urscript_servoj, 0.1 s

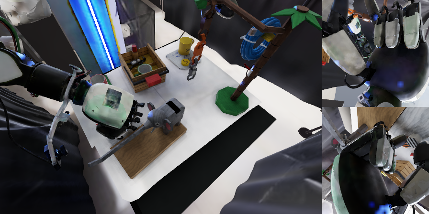R joints -33 -61 74 -58 16 -11, 454 -164 32, -21 14 -97, -76 -64 7, 20, tips 15 95 77, 16 48 80, 15 73 13, 34 72 4, 50 73 -9. L joints 59 -40 50 1 -79 94, 451 211 217, 48 -47 -74, 43 -61 66, 33, tips 35 -105 68, 35 -44 70, 19 -73 9, 32 -72 -5, 47 -70 -19. Camera 668 -182 402, -41 33 -85, 60 80 2
servoj([-0.5737, -1.0723, 1.2870, -1.0086, 0.2799, -0.1851]) # right
rq_move(203) # right
set_thumb([0.015, 0.095, 0.077]) # right
set_index([0.016, 0.048, 0.080]) # right
set_middle([0.015, 0.073, 0.013]) # right
set_ring([0.034, 0.072, 0.004]) # right
set_little([0.050, 0.073, -0.009]) # right
servoj([1.0249, -0.7025, 0.8688, 0.0132, -1.3772, 1.6378]) # left
rq_move(166) # left
set_thumb([0.035, -0.105, 0.068]) # left
set_index([0.035, -0.044, 0.070]) # left
set_middle([0.019, -0.073, 0.009]) # left
set_ring([0.032, -0.072, -0.005]) # left
set_little([0.047, -0.070, -0.019]) # left

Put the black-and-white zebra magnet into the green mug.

servoj([-0.4594, -1.0099, 1.1265, -1.1203, 0.0969, -0.0628]) # right
rq_move(255) # right
set_index([0.016, 0.047, 0.080]) # right
rq_move(155) # left
set_thumb([0.035, -0.104, 0.067]) # left
set_index([0.035, -0.045, 0.070]) # left
